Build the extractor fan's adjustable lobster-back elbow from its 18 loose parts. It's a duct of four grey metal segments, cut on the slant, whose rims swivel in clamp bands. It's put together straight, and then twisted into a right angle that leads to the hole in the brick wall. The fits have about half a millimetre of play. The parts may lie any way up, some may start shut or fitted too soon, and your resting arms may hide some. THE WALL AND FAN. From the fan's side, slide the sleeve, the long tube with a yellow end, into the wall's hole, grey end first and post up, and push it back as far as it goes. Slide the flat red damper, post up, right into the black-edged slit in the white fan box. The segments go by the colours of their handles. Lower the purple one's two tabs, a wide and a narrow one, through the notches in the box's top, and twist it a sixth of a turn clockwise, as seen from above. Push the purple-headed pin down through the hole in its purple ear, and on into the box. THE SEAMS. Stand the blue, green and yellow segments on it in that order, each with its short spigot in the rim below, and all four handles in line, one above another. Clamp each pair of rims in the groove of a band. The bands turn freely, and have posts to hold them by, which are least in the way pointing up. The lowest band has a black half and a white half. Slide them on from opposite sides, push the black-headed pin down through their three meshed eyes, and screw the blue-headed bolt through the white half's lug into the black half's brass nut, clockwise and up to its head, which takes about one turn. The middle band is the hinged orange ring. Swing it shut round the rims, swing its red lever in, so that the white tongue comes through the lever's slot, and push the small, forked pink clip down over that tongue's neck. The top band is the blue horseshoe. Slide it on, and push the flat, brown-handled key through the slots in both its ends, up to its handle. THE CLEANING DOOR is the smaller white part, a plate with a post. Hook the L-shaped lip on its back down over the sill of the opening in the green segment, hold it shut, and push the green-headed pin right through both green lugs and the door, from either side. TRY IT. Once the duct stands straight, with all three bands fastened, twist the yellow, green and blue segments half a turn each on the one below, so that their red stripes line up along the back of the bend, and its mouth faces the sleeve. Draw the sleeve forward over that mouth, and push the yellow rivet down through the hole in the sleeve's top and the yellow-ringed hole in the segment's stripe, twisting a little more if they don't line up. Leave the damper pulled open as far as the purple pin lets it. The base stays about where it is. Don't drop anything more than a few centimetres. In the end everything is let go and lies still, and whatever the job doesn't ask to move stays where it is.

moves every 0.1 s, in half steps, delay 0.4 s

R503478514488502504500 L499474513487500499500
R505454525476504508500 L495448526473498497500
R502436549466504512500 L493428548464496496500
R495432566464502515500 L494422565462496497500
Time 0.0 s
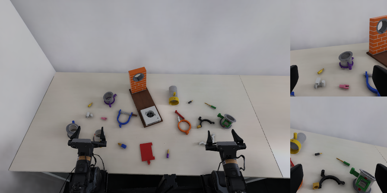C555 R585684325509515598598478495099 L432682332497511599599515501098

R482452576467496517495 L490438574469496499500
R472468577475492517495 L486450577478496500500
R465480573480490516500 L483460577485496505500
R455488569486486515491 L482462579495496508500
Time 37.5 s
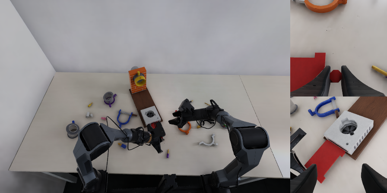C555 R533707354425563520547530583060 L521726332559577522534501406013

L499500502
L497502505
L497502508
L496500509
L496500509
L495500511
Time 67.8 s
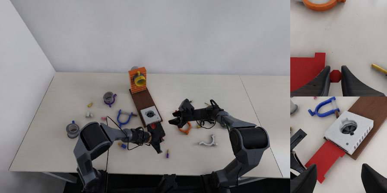C555 R533707354425563520547530583060 L521727332559577522534501406013

L502502504
L502504504
L502504504
L501506506
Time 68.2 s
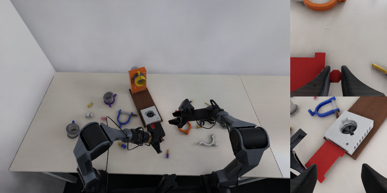C555 R533707354425563520547530583060 L521727332559577522534501406013

L500504504
L500502504
L501500503
hold
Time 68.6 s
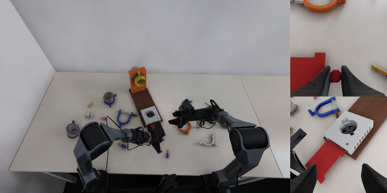C555 R533707354425563520547530583060 L521726332560577522533501406013

L502496504
L501494506
L501492506
L502492508
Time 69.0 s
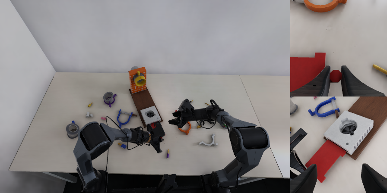C555 R533707354425563520547530583060 L521726332560577522533501406013

L502496508
L502502508
L502504508
L502506508
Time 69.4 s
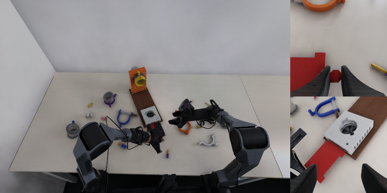C555 R533707354425563520547530583060 L521726332560577521533500406013

L503510507
L501512506
L501506506
L498500506
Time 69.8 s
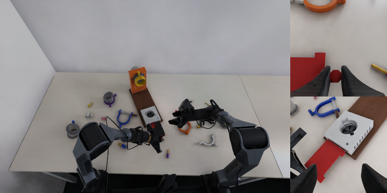C555 R533707354425563520547530583060 L521726332560577522533501406013

L500500504
L500500504
L501500506
L501500506
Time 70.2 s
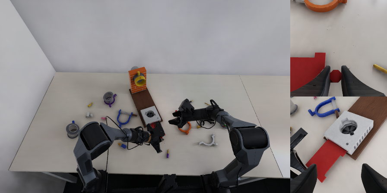C555 R533707354425563520547530583060 L521726333560577522533501406013

L501500506
L501500506
L501500506
L501500506
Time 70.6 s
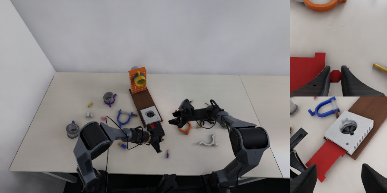C555 R533707354425563520547530583061 L521727333560577521533501406013

L501500506
L500500504
hold
hold
hold
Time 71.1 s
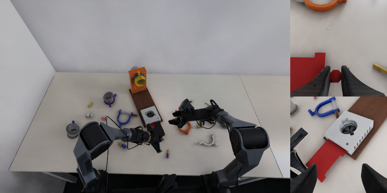C555 R533707354425563520547530583061 L521726333560577522534500406013

L500500500
L499498497
L499498497
L499496494
L498498499
L498502503
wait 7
L501500498
L503500492
L504500491
L504500486
L504500486
L503500488
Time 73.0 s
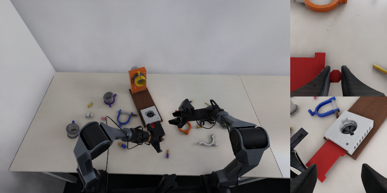C555 R533707354425563520547530583061 L521726333560577522533500406013

L503500488
L503500488
L504498486
L504498486
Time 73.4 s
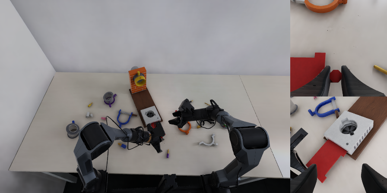C555 R533707354425563520547530583061 L521727333560577523533502406013

L504498486
L503498488
L501498491
L499500494
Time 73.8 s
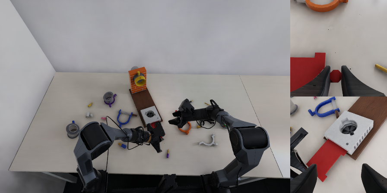C555 R533707354425563520547530583061 L521727333560577523533502406013

L498502496
L497502498
hold
hold
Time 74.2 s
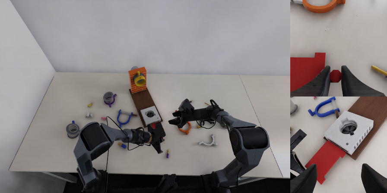C555 R533707354425563520547530583061 L522726332560577522533501406013

hold
hold
L501500506
L502500511
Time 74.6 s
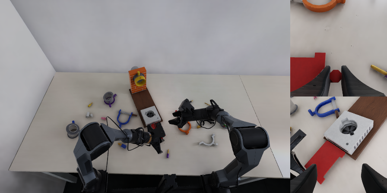C555 R533707354425563520547530583061 L522726332560577522534501406013

L501500513
L501500513
L501498513
L501498510
L500498507
L500498507
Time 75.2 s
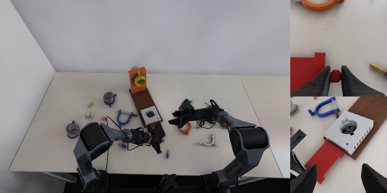C555 R533707354425563520547530583061 L521727332560577521533501406013

L498498506
L497498505
L498498503
L496498502
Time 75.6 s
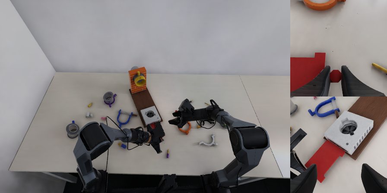C555 R533707354425563520547530583061 L521727332559577522534501406013

L501498503
L505496503
L508496505
L511496505
L512496508
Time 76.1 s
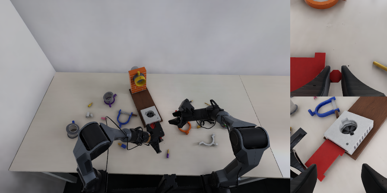C555 R533707354425563520547530583061 L520727332559578522533501406013

L515494510
L508496510
L501498510
L499502509
L501502506
L501500506
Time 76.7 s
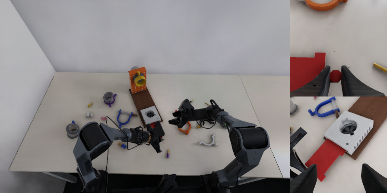C555 R533707354425563520547530583061 L521726333560577522534501406013

L501500506
L501502506
L503500507
L501500506
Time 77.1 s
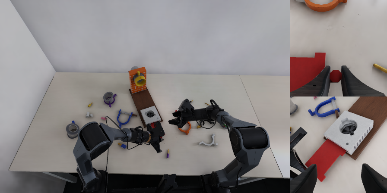C555 R533707354425563520547530583061 L521726333560577522534501406013

L502500504
hold
hold
hold
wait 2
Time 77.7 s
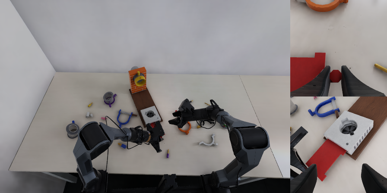C555 R533707354425563520547530583061 L521726333560577522533501406013

L500500504
L498502511
L496502514
L495500516
L500500500
L500500500500500500490
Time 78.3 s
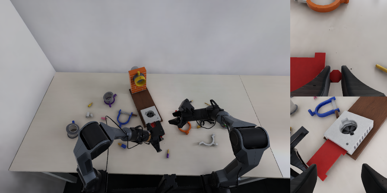C555 R533707354425563520547530583061 L521726334560577522533501406013

hold
hold
hold
L499500502
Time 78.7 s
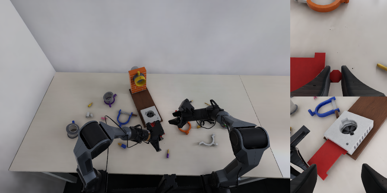C555 R533707354425563520547530583061 L521726334560577521533500405013

L499498502499498502490
L497498505
L494498513
L492500516
L491500521
L500500500500500500490
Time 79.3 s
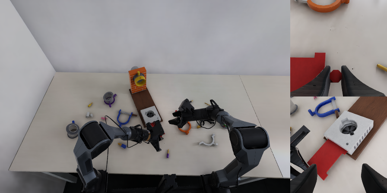C555 R533707354425563520547530583061 L521726334560577521533500405013

L500500500
L500500496
hold
hold
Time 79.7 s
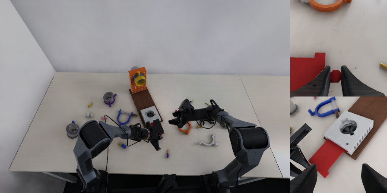C555 R533707354425563520547530583061 L520726336560577521533501405013

L499500502
L497500508
L495500511
L496500514500498500490
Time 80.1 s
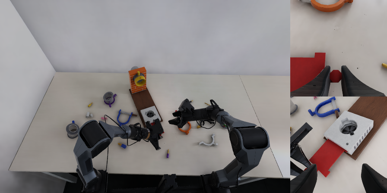C555 R533707354425563520547530583061 L520726336560577521532501405013

L495500518
L495500518
L495500516
L495498516498498499490
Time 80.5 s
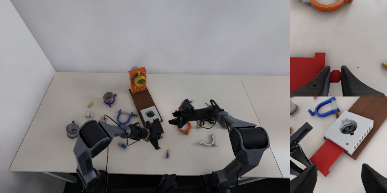C555 R533707354425563520547530583061 L519726337560577520532501405013

L495498516
L495498516
L496500514
L496500514
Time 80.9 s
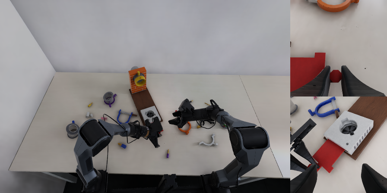C555 R533707354425563520547530583061 L519726340560577521533501405013

L495498516
L494498517
L494500517
L494500517
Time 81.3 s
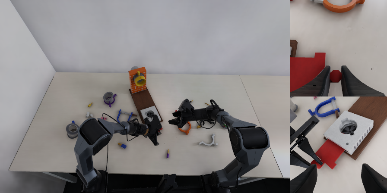C555 R533707354425563520547530583061 L518726343560577521533500406013

L495498516
L495498516
L494500517
L494500517
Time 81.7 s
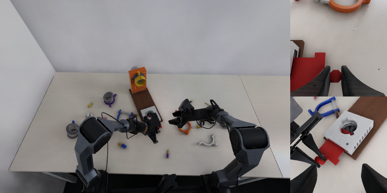C555 R533707354425563520547530583061 L517726346560577521533500406013

L494498517
L494498517
L494498517
L495500516
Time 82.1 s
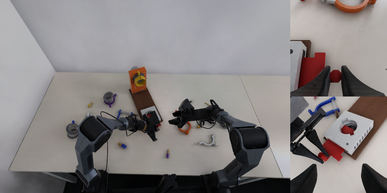C555 R533707354425563520547530583061 L516726349560577521533500406013

L496500509500498500490
L497498508
L496498507
L496498509502498501490
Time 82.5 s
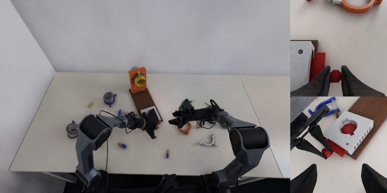C555 R533707354425563520547530583061 L514726352560577521533500406013

L495498511
L495498511503496499490
L494498513
L493498510
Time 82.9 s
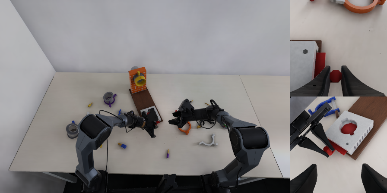C555 R533707354425563520547530583061 L514726352560577522534500406013

L495498508
L496498507
L496498507
L496498507
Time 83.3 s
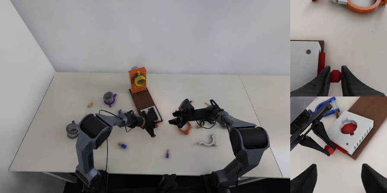C555 R533707354425563520547530583061 L514726353560577522534500406013

L496498507
L496498507
L496498507
L496498507
L496500507
L497500505
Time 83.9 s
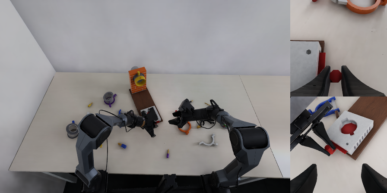C555 R533707354425563520547530583061 L514726353560577522534500406013

L497498505
L498498503
hold
hold
hold
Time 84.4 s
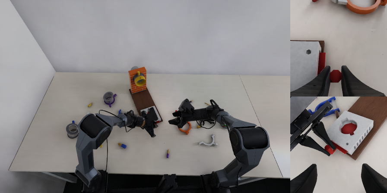C555 R533707354425563520547530583061 L514726353560577522534500406013

hold
L500500496499500502490
L504500491497502501490
L504500491
L504500491498502499514
L504502491498502499510
L505502489498504499506
L507502485
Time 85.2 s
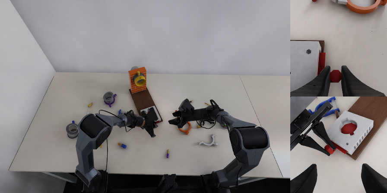C555 R533707354425563520547530583061 L514726353560577522534500406015

L507504485
L507504485
L507504485
L505504489
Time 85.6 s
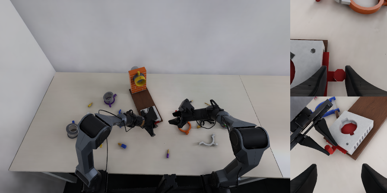C555 R533707354425563520547530583061 L513726354560577523535500406023

L505502489
L504502491
L504502491
L502502494
L500502496
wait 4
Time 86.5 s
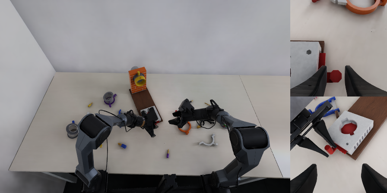C555 R533707354425563520547530583061 L514726353560577522534500406023

R497498512508490495500 L483478508501494498500
R494498524515478491500 L464456515504488498500
R494498524514478490500 L465456518504488498500
R495502523515474488500 L466458542508478495500
R494504524516472486500 L465462561509470494500
R493504522515474488500 L468468565509470494500
R495506523515472488500 L458466573510464495500
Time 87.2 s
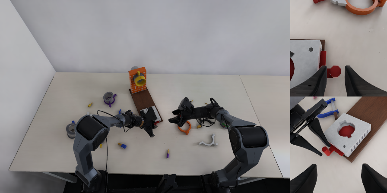C555 R534706358425564520543523587061 L511721353560576524536501407023

R495508526516470486500 L451462580512460496500
R496508524515472488500 L456464572512464496500
R498508525516472486500 L449464572511462498500
R500508526516472486500 L442462575511460498500
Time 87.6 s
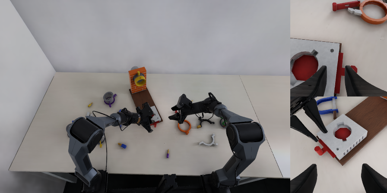C555 R533706362427567516533514593061 L507717360559573533548502412023

R498508522513476487500 L448466566511464498500
R497508512508484491500 L435472563509464504500
R496508502503490495500 L426476559509462508500
R497506498501494498500 L433480552506466509500
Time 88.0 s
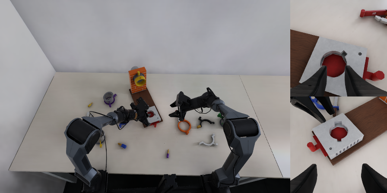C555 R533706368430570512518502598061 L499713371551571549565505424023

R497506498 L426484545504464512500
R496504500 L416488541503460514500
R496504500 L426490533501466513500
R497504498 L418488530501462510500
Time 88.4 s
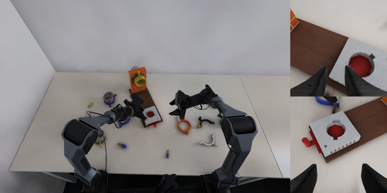C555 R534707369431572511515499599061 L490711377541571558575511434023

L412484529499460509500
L427482524498466506500
L421480518497462505500
L413478513494458501500
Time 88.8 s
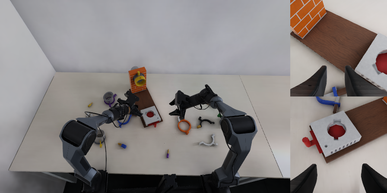C555 R533707369431572510513499599061 L480711381525573563584516448023

L433480511496466500500
L430482505494464498500
L423484498491460496500
L418486490484456495500
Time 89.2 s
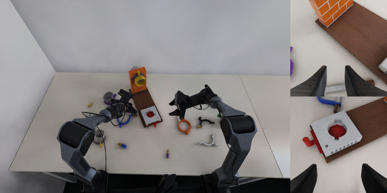C555 R533707369431572510513499599061 L468710383511575565592518464023

L414490485483454494500
L425500487478456490500
L436508492476456489500
L449516505475460486505
